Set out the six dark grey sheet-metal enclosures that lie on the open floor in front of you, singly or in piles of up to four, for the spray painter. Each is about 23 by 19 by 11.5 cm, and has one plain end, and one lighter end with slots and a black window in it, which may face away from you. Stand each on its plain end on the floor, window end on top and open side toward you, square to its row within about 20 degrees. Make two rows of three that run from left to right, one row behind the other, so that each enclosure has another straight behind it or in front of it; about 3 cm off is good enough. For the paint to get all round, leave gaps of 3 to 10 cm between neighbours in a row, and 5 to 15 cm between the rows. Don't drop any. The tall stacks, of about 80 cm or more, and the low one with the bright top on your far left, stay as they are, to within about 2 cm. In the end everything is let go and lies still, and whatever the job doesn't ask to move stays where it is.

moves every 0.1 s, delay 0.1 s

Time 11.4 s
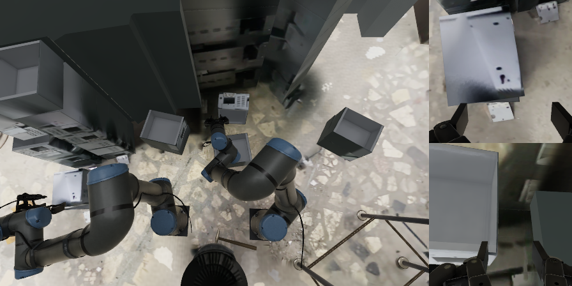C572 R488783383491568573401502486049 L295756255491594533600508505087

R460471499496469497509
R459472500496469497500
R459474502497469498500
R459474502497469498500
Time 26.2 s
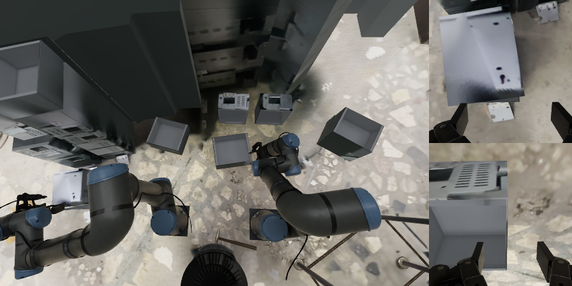C572 R539801321449586494513500401058 L295756255491594533600508505087

R476545496
R475546495
R476543495
R481534495500500500477
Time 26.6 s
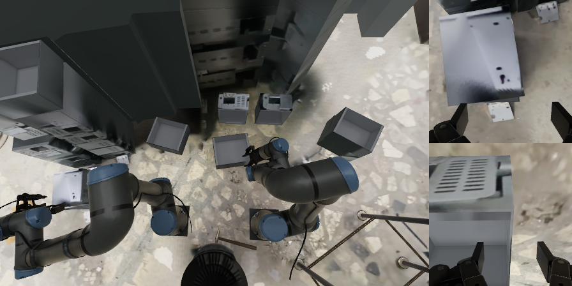C572 R531816320449586494513500401058 L295756255491594533600508505087

R485528496500500500477
R490518497500500500469
R493513498499500500486
R496507498499500500466
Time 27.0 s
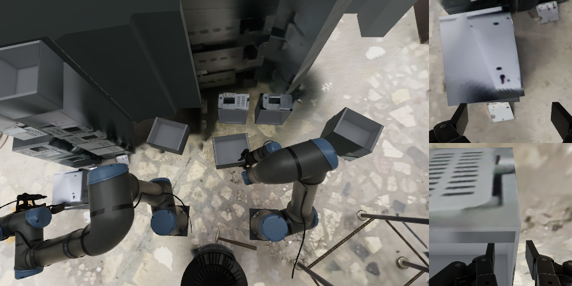C572 R525825319449586494513500401030 L295756255491594533600508505087

R498505499500500500475
R499502499500500500475
R500502499500500500488
hold
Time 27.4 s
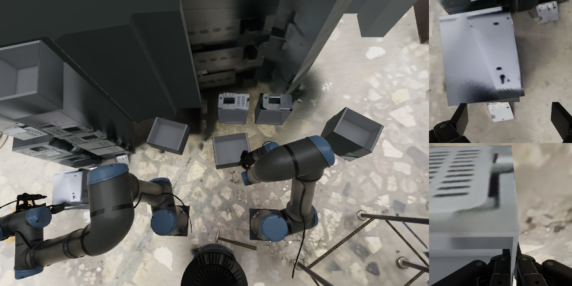C572 R525826319449586494513500401004 L295756255491594533600508505087

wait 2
R501501499
R501501499
R501501499
R501501499
R501501499
R501501499
R501501499
R500501499
R500491499
R501480499
R503464500505498499497
R505456503510496499496
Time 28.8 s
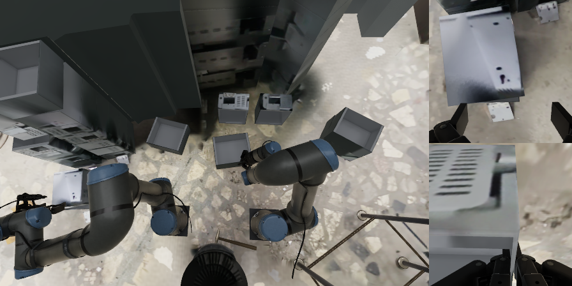C572 R525822318449586493513500401004 L295756255491594533600508505087

R515460507516493496496
R523469512519491495496
R535479516523489491496
R541482519525487490496
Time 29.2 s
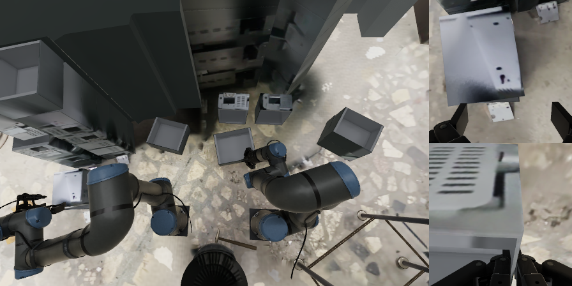C572 R531809321454589506522518404004 L295756255491594533600508505087

R547485521526486487496
R550487522526485486496
R551486523526485484496
R551486523525486483496
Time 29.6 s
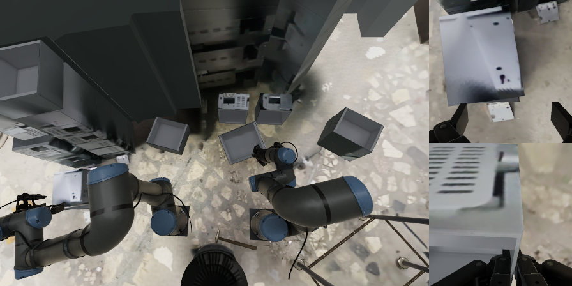C572 R548804328466590527543541419004 L295756255491594533600508505087

R551484522524486482496
R551484521523486481496
R551482520522486480496
R549481520521486479496
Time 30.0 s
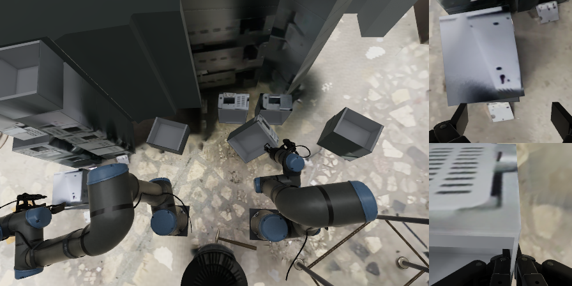C572 R566799336479585548566549443004 L295756255491594533600508505087

R548479519521487478496
R547479518520487477496
R546479517520488477496
R545479517519488476496
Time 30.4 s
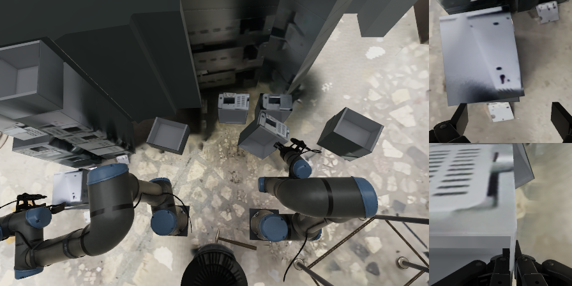C572 R583792343492574567586538467004 L295756255491594533600508505087

R541484516518489477496
R538487514516489477496
R530499511513491480496
R524506509511492482496
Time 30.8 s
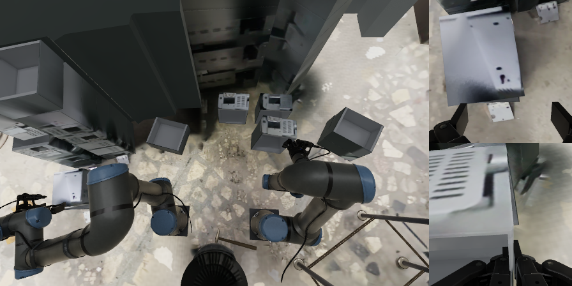C572 R598786348501559580598516487004 L295756255491594533600508505087

R514521506507493487496
R509528503504494490496
R503522501502497495496
R501509500
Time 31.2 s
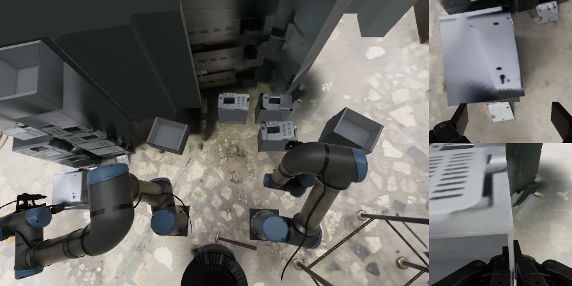C572 R603794350503552585600501496004 L295756255491594533600508505087

hold
hold
hold
R500510501
R500521501
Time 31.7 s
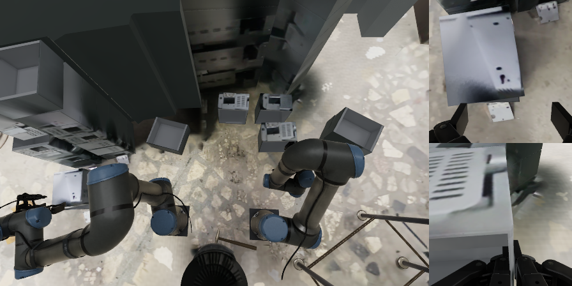C572 R603795350504551586600500496004 L295756255491594533600508505087

R500525501
R499520500
R499514500
R500512500
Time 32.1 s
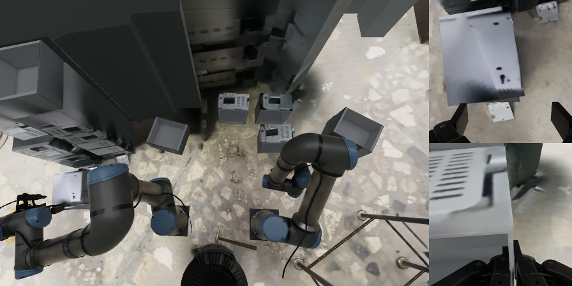C572 R603802350504551586600500496004 L295756255491594533600508505087

R500508501
R500507501
R500506500499500500534
R500504500499500500534
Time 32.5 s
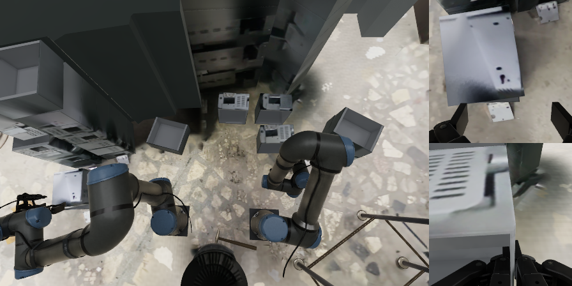C572 R603805350504551586600500496004 L295756255491594533600508505087

R500502499500500500534
R500501500500500500521
R500501500500500500508
hold
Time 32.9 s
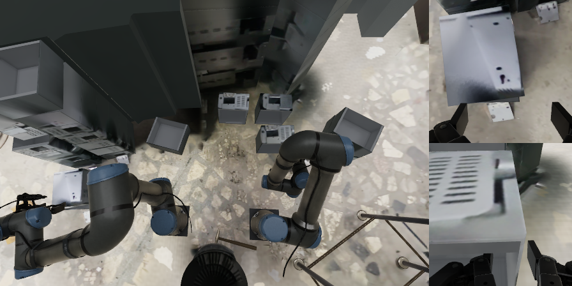C572 R603806350504551586600500496039 L295756255491594533600508505087

hold
hold
R500492488
R500485476
R499476459
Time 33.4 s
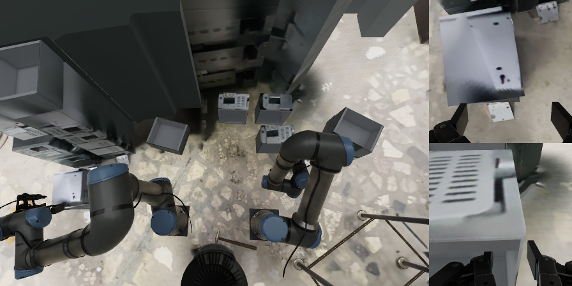C572 R603805348504552586600500496038 L295756255491594533600508505087

R499472453
R504471453499500506504
R509472460497500512500
R522479474496504517508
